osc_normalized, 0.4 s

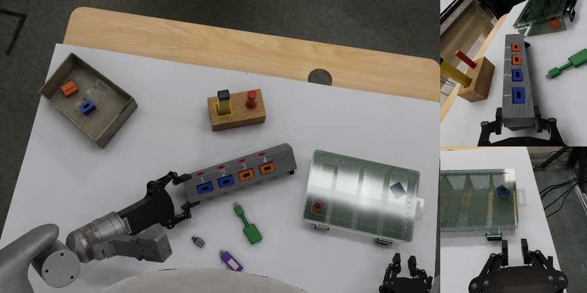R 207 -299 49, 84 -1 -54, -1 -100 1, 19. L 266 104 43, 63 -69 -37, -75 -42 -50, 44. Camera 134 17 944, 24 4 -97, 18 -98 0

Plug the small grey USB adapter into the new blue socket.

[-0.042, 0.415, -0.023, 0.036, -0.020, 0.379, 0.44, 0.100, -0.108, 0.006, 0.000, 0.009, 0.135, 1.00]
